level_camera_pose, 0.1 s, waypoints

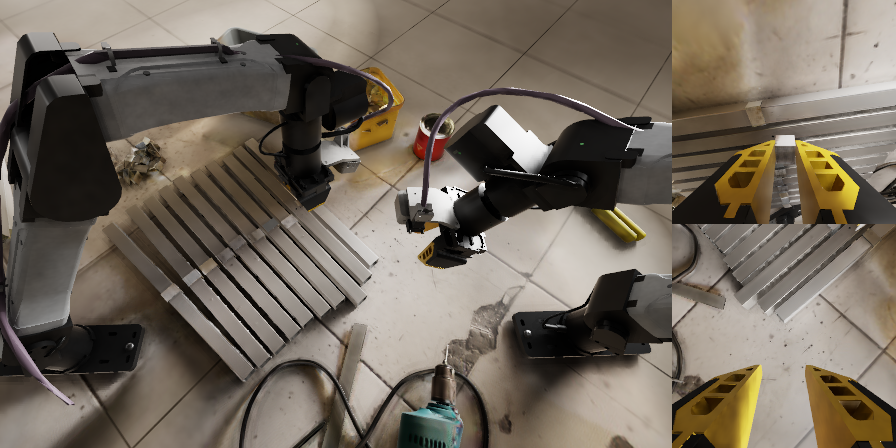R 144 464 225, -49 87 -2, -3 1 100, 42. L -50 485 321, -2 100 -9, 58 -6 -81, 17. Camera 547, 1 87 49, 100 -1 0
R536616306451587498497501600042 L488621330498600491558494419017

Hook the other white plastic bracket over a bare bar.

R536616306451587498498501600042 L484621333498600497567499426000
